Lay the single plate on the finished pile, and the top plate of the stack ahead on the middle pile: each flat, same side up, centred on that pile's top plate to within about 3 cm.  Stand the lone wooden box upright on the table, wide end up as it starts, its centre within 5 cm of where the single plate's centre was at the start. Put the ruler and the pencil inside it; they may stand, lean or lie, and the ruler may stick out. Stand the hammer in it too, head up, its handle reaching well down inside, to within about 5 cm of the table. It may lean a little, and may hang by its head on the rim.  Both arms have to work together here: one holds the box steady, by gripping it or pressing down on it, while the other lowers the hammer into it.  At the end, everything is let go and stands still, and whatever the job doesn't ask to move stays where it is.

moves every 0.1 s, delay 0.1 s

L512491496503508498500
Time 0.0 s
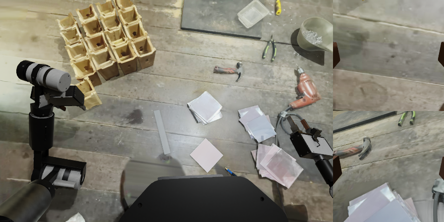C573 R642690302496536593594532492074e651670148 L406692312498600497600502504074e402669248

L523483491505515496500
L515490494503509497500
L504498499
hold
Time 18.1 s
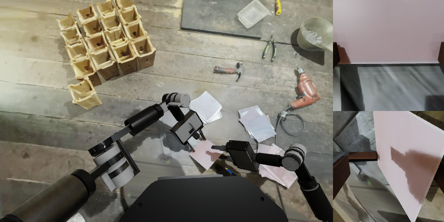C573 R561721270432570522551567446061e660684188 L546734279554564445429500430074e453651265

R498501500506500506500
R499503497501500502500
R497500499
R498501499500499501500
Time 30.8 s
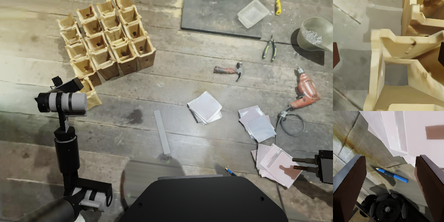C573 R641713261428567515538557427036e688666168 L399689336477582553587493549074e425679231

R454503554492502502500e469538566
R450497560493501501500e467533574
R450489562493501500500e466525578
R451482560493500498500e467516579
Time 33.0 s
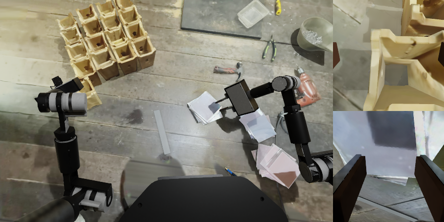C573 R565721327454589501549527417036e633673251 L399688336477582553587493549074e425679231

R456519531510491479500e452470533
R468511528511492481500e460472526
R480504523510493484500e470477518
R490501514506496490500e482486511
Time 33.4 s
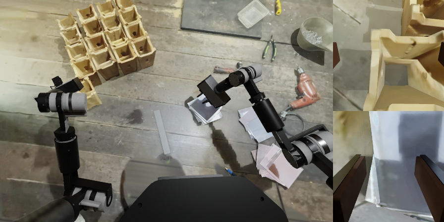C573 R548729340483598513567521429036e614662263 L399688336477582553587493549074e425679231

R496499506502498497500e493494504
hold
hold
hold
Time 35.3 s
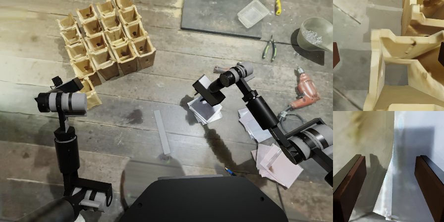C573 R547731342485598515569521430036e612659266 L399688336477582553587493549074e425679231

R500502500
R500502500
R500500500
hold
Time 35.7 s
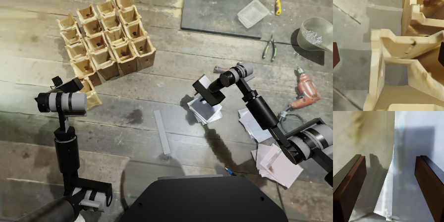C573 R547731342485598515569521430036e611658266 L399688336477582553587493549074e425679231

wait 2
R500499500
R499497501
R495498505
R491499509
R490499510
R491499510
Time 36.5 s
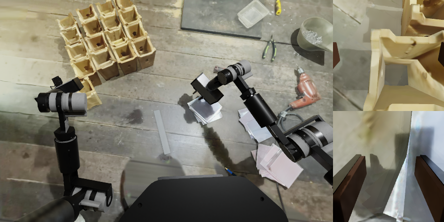C573 R544730345486598515569521430036e609655268 L399688336477582553587493549074e425679231

R493499507
R495499505
R497501503
R499503501
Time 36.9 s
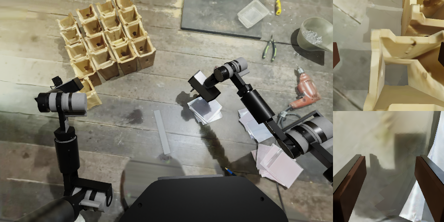C573 R542731347486598515569521430036e606652270 L399688336477582553587493549074e425679231

R500502500
hold
R504500496
R508500492
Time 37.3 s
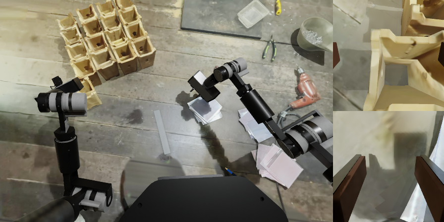C573 R542731346485598515569521431036e607653269 L399688336477582553587493549074e425679231

R510501490
R510501489
R509501489
R509500490
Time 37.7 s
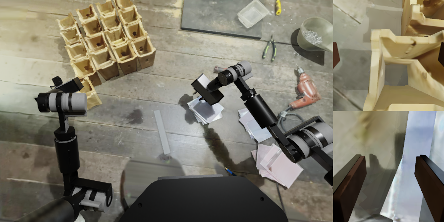C573 R546731342485598515569521431036e611658266 L399688336477582553587493549074e425679231

R510500490
R507501493
R506501494e511504499
R506500494e512505499
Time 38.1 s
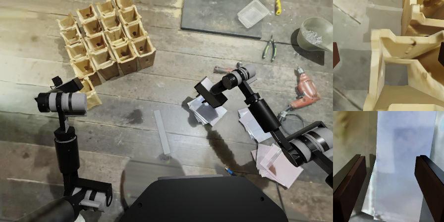C573 R549731339485598515569521430036e615662264 L399688336477582553587493549074e425679231

R504493498
R499486500
R509482496504501505500
R520480489508501510500
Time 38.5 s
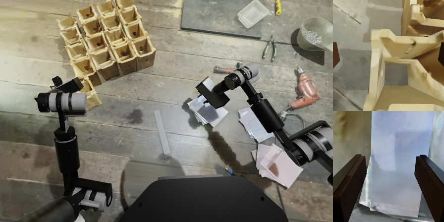C573 R551725338482597518568525431036e620664262 L399688336477582553587493549074e425679231

R515491491504501506500
R505499497
hold
hold
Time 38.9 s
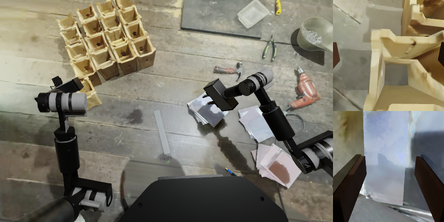C573 R555723335477595521566531431036e627670256 L399688336477582553587493549074e425679231

R497500498501499501500e499502497
R490499494501497504500e497506489
R483497488501495509500e493512479
R479495485503494513500e491516468
R482494484505494515500e489519460
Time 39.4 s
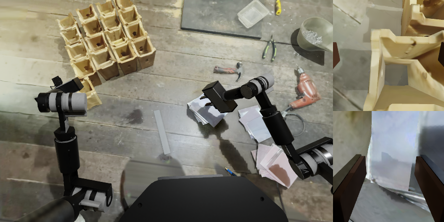C573 R549722331464591522566541437036e624674248 L399688336477582553587493549074e425679231

R490493485506495516500e488519453
R502494488508498515500e487517448
R516497491510501513500e487515445
R531502492510504510500e488511444
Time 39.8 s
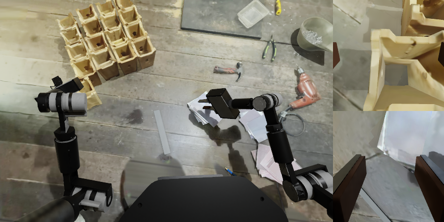C573 R550718327444577531557563447036e620680227 L399688336477582553587493549074e425679231

R544508491509506506500e488508446
R552513489509508503500e489504449
R555516487508508500500e491502454
R551517485505507497500e493500463
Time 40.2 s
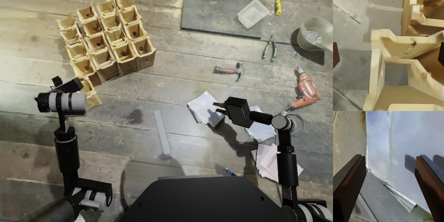C573 R571723324444568547548573451036e617683207 L399688336477582553587493549074e425679231

R540513487503506497500e495499472
R524508491502503498500e497499483
R509503496e499500493
hold
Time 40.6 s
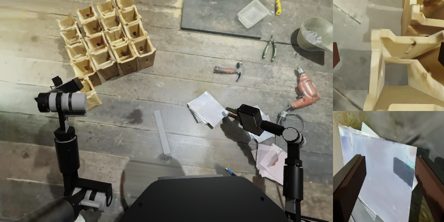C573 R583727321449568552548573451036e615683198 L399688336477582553587493549074e425679231

hold
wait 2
R499503500
R499506501
R498506501
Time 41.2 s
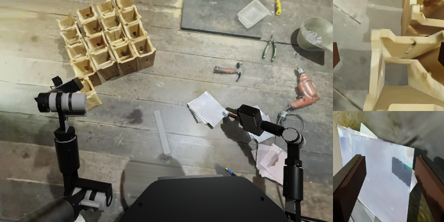C573 R583728321449568552548573451036e616683198 L399688336477582553587493549074e425679231

R498505500e510503497
R499505500e512503497
R500505500500501500500
R499503500
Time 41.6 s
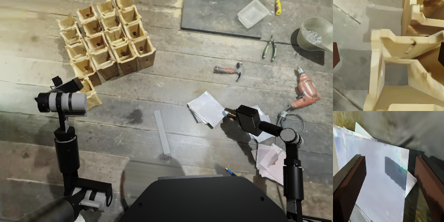C573 R582730321449568553547573451036e618684198 L399688336477582553587493549074e425679231

R498502501
R498502502e509502501
R498502502e510502501
R499502502
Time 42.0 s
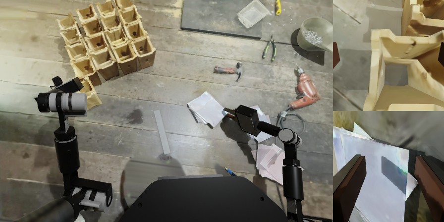C573 R581731322449568553547573451036e619684198 L399688336477582553587493549074e425679231

R498501502
R498501502
R499501502
R499501502
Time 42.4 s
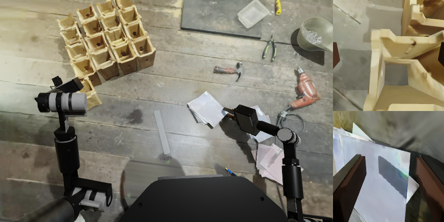C573 R581731322449568553547573451036e620684198 L399688336477582553587493549074e425679231

R498501501e506501501
R498500501e507502501
R499501502
R499501502
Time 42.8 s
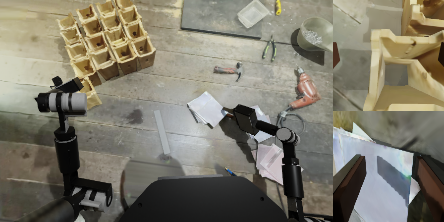C573 R580732323449568553547573451037e621684199 L399688336477582553587493549074e425679231

R499501502
R498501502
hold
hold
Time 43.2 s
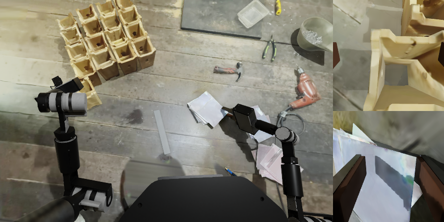C573 R580732324449568553547573451036e621684200 L399688336477582553587493549074e425679231

hold
hold
R500500500500500500464
R500500500500500500464
R500500500500500500486
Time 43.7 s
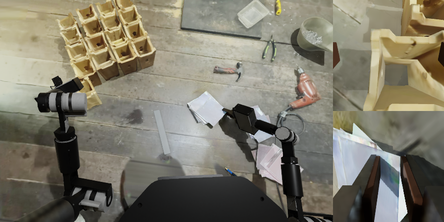C573 R580732324449568553547573451014e621684200 L399688336477582553587493549074e425679231

R500500500500500500487
R500500500500500500487
R499489501
R498478502
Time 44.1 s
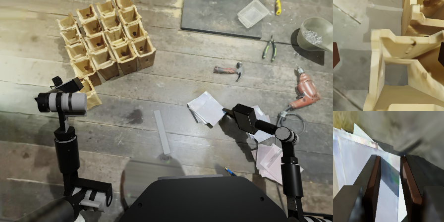C573 R579730324449568552547573451013e621684200 L399688336477582553587493549074e425679231

R496471505503500502490
R495467507505500504490
R495466506506500505493
R495465506508500507500
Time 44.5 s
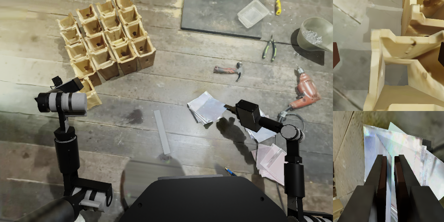C573 R577716326445562557543579456002e622684202 L399688336477582553587493549074e425679231

R509473500502493500500e522504511
R524480494496487492500e537505530
R530479497496486489500
R530479497496486490499
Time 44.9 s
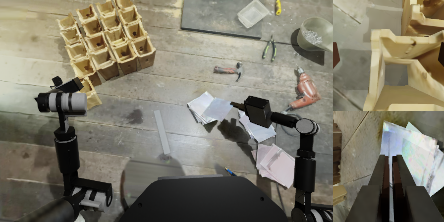C573 R584706324441567546555574462002e631685211 L399688336477582553587493549074e425679231

R530479497495485491499
R529480497495484492499
R529479498495484493499
R529479497495484494499
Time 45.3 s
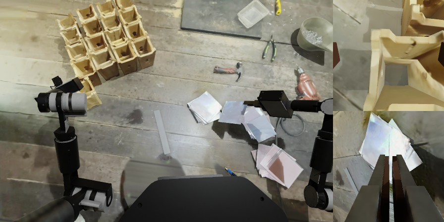C573 R596698322441577525572564472002e645681230 L399688336477582553587493549074e425679231

R529479497496485497499
R529479497496486499499
R517488499498493499499
R505497501
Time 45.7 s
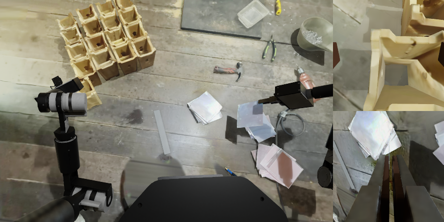C573 R607690321441580511578560483002e654676242 L399688336477582553587493549074e425679231

R500500500
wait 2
R501502500500499501499e501500500
R504508501499496501499e504498503
R507515501498492501499e507496506
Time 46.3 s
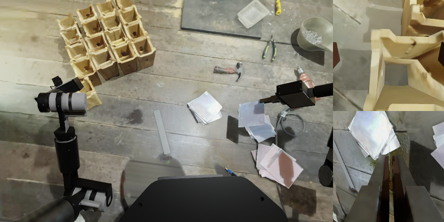C573 R607692321440579508578561485002e656675244 L399688336477582553587493549074e425679231

R511520502498489503499e510494508
R515524502497487505499e513492510
R517526500497486506499e515491511
R520526499498487508499e516490511
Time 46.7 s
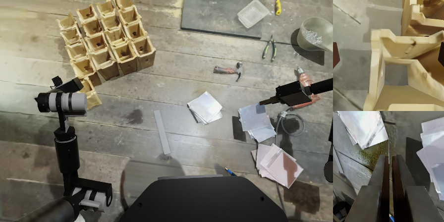C573 R613702322435575493576565498002e660672248 L399688336477582553587493549074e425679231

R522525497499488509499e516490511
R522524496499489510499e516489511
R522521495500490511499e516488512
R521517494501493511499e515489510
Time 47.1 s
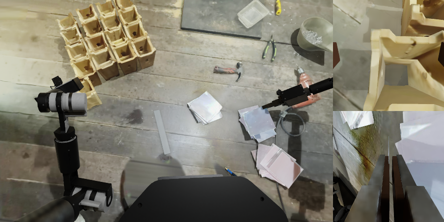C573 R621712320427566481566575509002e666668252 L399688336477582553587493549074e425679231

R519513495501495511499e513490508
R516510495501496509499e511491508
R512507496501498506499e508494505
R507504498501499504499e505497502
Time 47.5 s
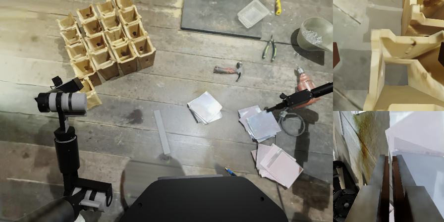C573 R629717318420555476553584514002e671664255 L399688336477582553587493549074e425679231

R502501500e502499501
hold
hold
hold
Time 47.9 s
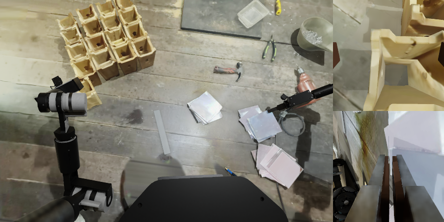C573 R630718318419553476551585515002e672664256 L399688336477582553587493549074e425679231

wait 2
R502506500501500495540
R505512501503500490540
R506514500503500488522
R503508500501500493500
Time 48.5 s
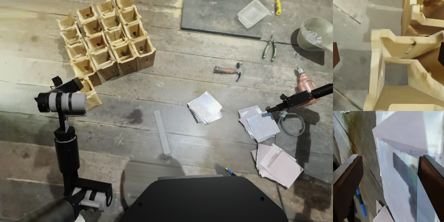C573 R632722319426563478561577518041e672665254 L399688336477582553587493549074e425679231

R503508500502500494500
R505512501503500490500
R506514500503500488500
R503508500502500493500
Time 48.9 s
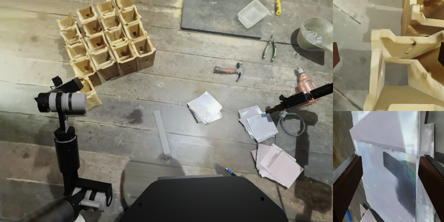C573 R633726319435574481571568521042e673667251 L399688336477582553587493549074e425679231

R507498500
R512492503
R511480503
R508469502
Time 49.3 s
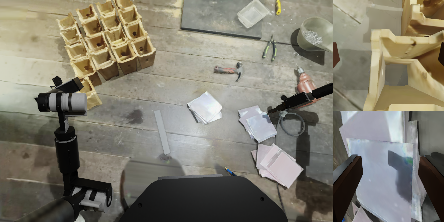C573 R637722320436574481571567521042e674666252 L399688336477582553587493549074e425679231

R498472512496506496500
R488479522492512492500
R484480525492514491500
R485480525493514491500
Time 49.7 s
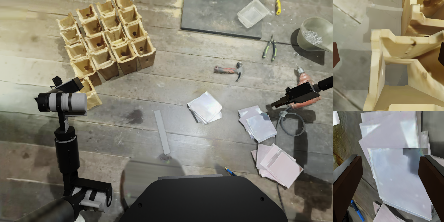C573 R634712327441579483580560503042e672664256 L399688336477582553587493549074e425679231

R491488514486522493500
R497497504479531494500
R500500500477533494500
R500500500477533495500
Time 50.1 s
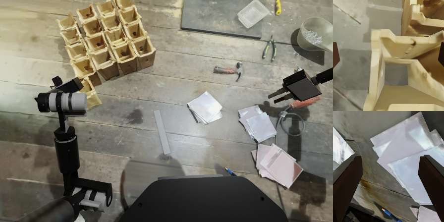C573 R631709331444581485577544454042e667663260 L399688336477582553587493549074e425679231

R499500500477533495500
R499500499476533495500
R499500500477533495500
R499500500477533495500
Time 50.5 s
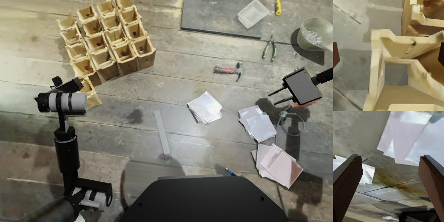C573 R631709331444581485548517414042e664663260 L399688336477582553587493549074e425679231

R499500500487518497500
R500500500498503499500
hold
hold
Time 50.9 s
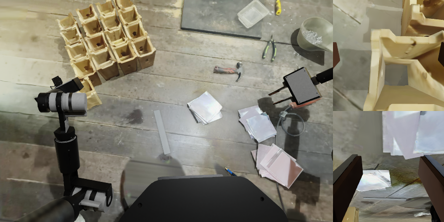C573 R631709331444581485528502404042e662664261 L399688336477582553587493549074e425680230

hold
L498511500e501503493
L494535500e502507479
L491554496e502510469
L492546493e502508473
